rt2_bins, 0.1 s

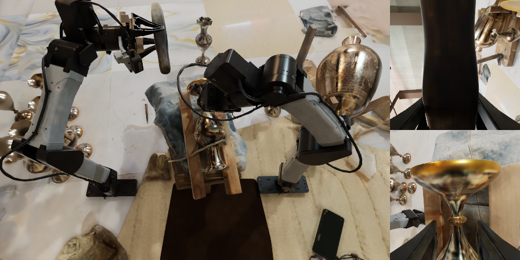R 150 -29 401, 44 46 -77, 20 -89 -42, 42. L 277 96 518, 17 -98 -9, -3 9 -100, 43. Camera -197 7 886, 47 0 -88, -2 -100 -1

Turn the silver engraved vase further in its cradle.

0 129 129 127 127 128 128 179 128 128 128 128 128 128 255
